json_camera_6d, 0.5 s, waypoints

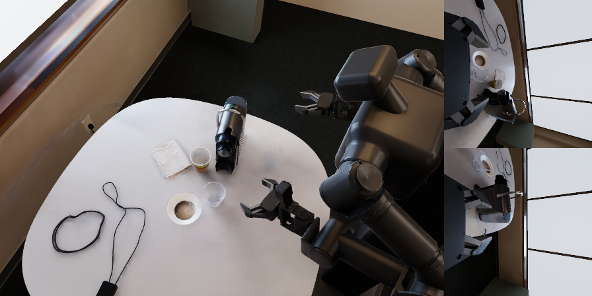R 302 -181 1368, -89 -19 41, 40 -77 51, 66. L 87 140 1149, -73 -39 56, 66 -61 45, 107. Camera 1333, 2 -56 -83
{"right": {"position": [0.302, -0.181, 1.368], "rotation": [-0.221, -0.615, -0.757, 0.395, -0.766, 0.507], "gripper": 0.066}, "left": {"position": [0.087, 0.140, 1.149], "rotation": [-0.168, -0.695, -0.700, 0.658, -0.608, 0.446], "gripper": 0.107}}

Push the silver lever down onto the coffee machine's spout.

{"right": {"position": [0.243, -0.177, 1.359], "rotation": [-0.187, -0.596, -0.781, 0.326, -0.788, 0.523], "gripper": 0.000}, "left": {"position": [0.087, 0.140, 1.149], "rotation": [-0.168, -0.695, -0.700, 0.658, -0.608, 0.446], "gripper": 0.107}}
